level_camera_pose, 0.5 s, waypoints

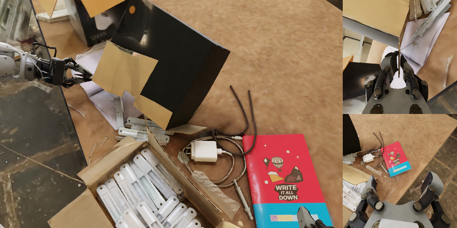R 270 454 117, 32 57 75, 92 -2 -38, 121. L -256 625 601, 93 36 12, -20 74 -64, 3. Camera 714, 0 81 59, 100 0 0
R568614279532557575592498462121 L436656400593536512480574436003

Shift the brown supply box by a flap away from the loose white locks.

L437653405590541513480566427000
